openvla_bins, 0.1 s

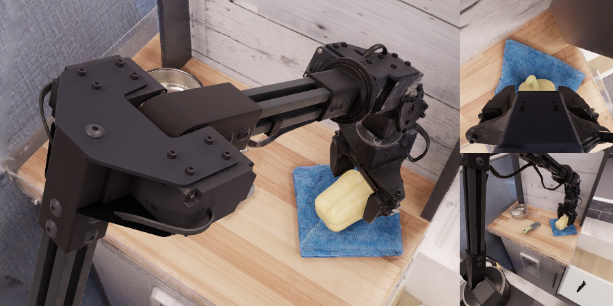R 129 33 648, 0 57 82, 43 74 -52, 51. Camera 595, 0 -56 -83

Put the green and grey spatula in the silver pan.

128 124 123 129 129 128 255
